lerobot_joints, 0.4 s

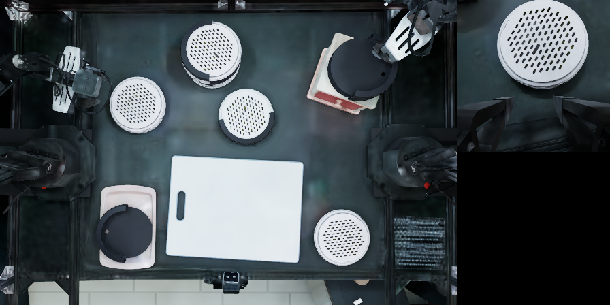R joints -69 -19 28 3 69 -23, 269 -351 181, 14 13 -98, -69 72 -1, 61. L joints 76 -19 55 -28 54 106, 190 341 69, -5 -40 -92, -97 23 -5, 49. Camera 2 -5 867, 3 1 -100, 0 -100 -1
{"right_j1.pos": -68.9, "right_j2.pos": -18.7, "right_j3.pos": 27.9, "right_j4.pos": 3.4, "right_j5.pos": 69.0, "right_j6.pos": -22.6, "right_grip.pos": 99, "left_j1.pos": 76.5, "left_j2.pos": -19.3, "left_j3.pos": 55.0, "left_j4.pos": -27.8, "left_j5.pos": 53.5, "left_j6.pos": 105.7, "left_grip.pos": 80}

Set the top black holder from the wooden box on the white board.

{"right_j1.pos": -69.8, "right_j2.pos": -19.3, "right_j3.pos": 28.1, "right_j4.pos": 3.9, "right_j5.pos": 68.8, "right_j6.pos": -23.1, "right_grip.pos": 99, "left_j1.pos": 76.9, "left_j2.pos": -18.1, "left_j3.pos": 56.3, "left_j4.pos": -28.3, "left_j5.pos": 53.9, "left_j6.pos": 105.9, "left_grip.pos": 81}
